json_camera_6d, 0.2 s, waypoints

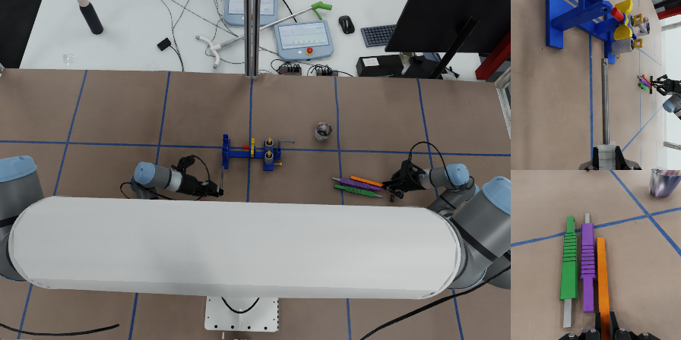R 549 65 1596, -55 16 82, 31 -87 38, 14. L -143 89 1481, 81 26 53, 59 -30 -75, 22. Camera 1505, 1 -40 -92
{"right": {"position": [0.549, 0.065, 1.596], "rotation": [-0.775, -0.461, -0.432, 0.306, -0.872, 0.382], "gripper": 0.014}, "left": {"position": [-0.143, 0.089, 1.481], "rotation": [0.037, -0.917, 0.398, 0.590, -0.301, -0.749], "gripper": 0.022}}

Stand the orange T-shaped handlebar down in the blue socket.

{"right": {"position": [0.546, 0.058, 1.580], "rotation": [-0.786, -0.456, -0.418, 0.305, -0.874, 0.379], "gripper": 0.000}, "left": {"position": [-0.142, 0.089, 1.481], "rotation": [0.037, -0.917, 0.398, 0.590, -0.301, -0.749], "gripper": 0.000}}
